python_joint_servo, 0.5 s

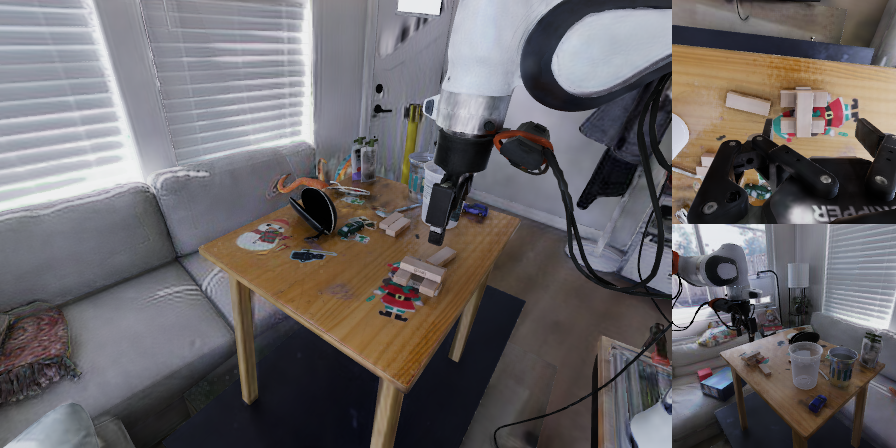R joints 5 -18 8 -129 2 111 11, 447 102 124, 1 -1 -100, -2 100 -1, 88. Camera 336 588 404, 48 -72 -50, -82 -57 2
arm.servo_j([0.081, -0.320, 0.133, -2.247, 0.034, 1.940, 0.185])
arm.gripper.move(0.088)

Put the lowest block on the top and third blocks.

finish()
